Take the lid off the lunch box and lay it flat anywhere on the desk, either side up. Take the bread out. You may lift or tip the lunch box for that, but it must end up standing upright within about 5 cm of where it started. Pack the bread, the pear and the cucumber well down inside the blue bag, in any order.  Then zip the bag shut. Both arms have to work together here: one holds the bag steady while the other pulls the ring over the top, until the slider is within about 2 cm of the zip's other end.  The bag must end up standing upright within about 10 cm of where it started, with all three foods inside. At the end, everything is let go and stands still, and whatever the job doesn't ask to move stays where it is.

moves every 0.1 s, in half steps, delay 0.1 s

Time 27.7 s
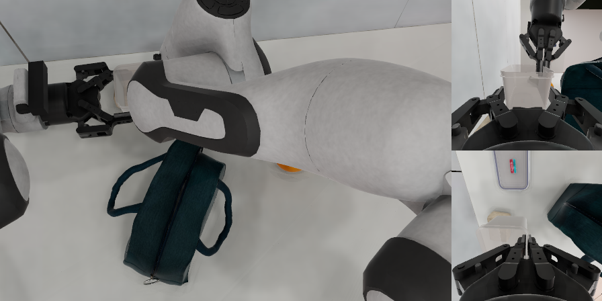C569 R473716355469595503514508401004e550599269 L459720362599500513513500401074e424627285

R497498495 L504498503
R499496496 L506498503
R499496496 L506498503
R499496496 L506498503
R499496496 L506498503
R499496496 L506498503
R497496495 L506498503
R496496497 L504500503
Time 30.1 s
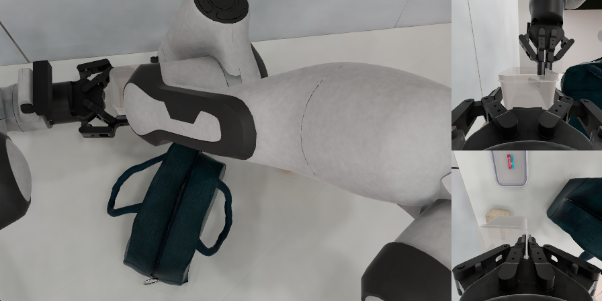C569 R471716354468595503513508401003e550598268 L461720362599499512512502401085e424627285

R612458521 L405500476483496506500
R646434522 L391496455473496508500
R668416513500482500497 L412492440451492517500
R675408504500468500497 L439482432436488525500
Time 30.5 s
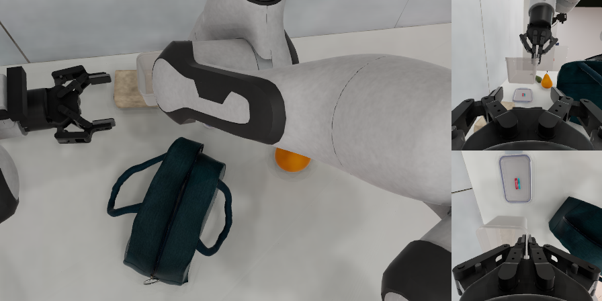C569 R490710360469595504513508401003e556595264 L446722358598505517517493402085e422624283

R674416484500452500497 L471476425425486531492
R670426469500444500497 L489474422420484537492
R662448441500438502497 L502476417417484538487
R656466418498436502497 L507478414417484538494
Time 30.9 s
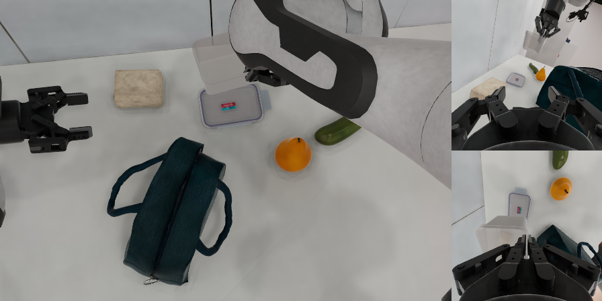C569 R517697360469595497537509407003e563591255 L440719349595526519528460413077e425613274

R638496385498436502497 L507484412417482538489
R624518361500434500497 L505486412417480538494
R597544341500434498497 L503490413419480539490
R577562325501434496497 L502490415419480539495
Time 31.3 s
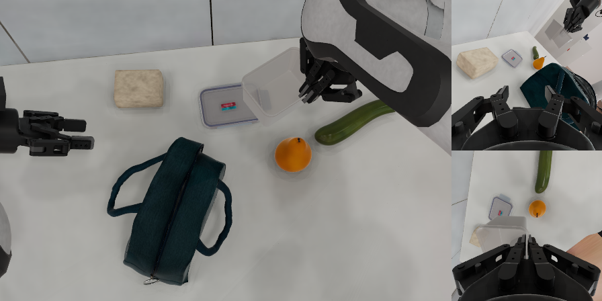C569 R536699344469594486564510423003e568589245 L441717338587548510544435438065e432602262

R555580320501432496497 L504492416419480539490
R543590322501432496497 L504494418421480539494
R529602332505432495497 L508496422423480539491
R518608341505432495497 L509500425423480539500
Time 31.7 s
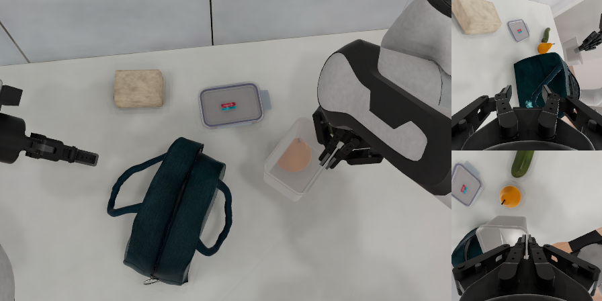C569 R542712319475594476584509447003e569588235 L442716327577563494560425472055e436596253

R505622357505442495497 L511508437443484532500
R499632368505454495497 L514514449460488524500
R499622409505470497497 L507514465477492517500
R499612441500482498497 L498512475488496514500
